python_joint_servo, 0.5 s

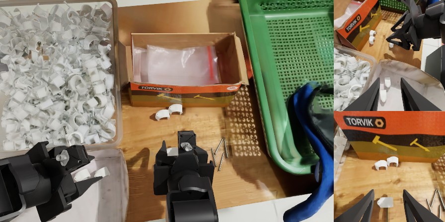R joints -19 1 41 -85 -4 -42 49, 500 -38 55, 80 -2 -61, -2 -100 1, 44. L joints 29 -26 -22 85 52 -52 -64, 456 116 136, 24 -71 -67, -95 -32 0, 32. Camera 373 56 709, 29 -12 -95, -10 -99 9
right.servo_j([-0.328, 0.010, 0.716, -1.481, -0.077, -0.735, 0.859])
right.gripper.move(0.044)
left.servo_j([0.508, -0.461, -0.377, 1.479, 0.910, -0.905, -1.123])
left.gripper.move(0.032)

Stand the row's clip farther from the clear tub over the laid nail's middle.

right.servo_j([-0.499, -0.051, 0.713, -1.302, -0.064, -0.867, 1.085])
right.gripper.move(0.023)
left.gripper.move(0.033)
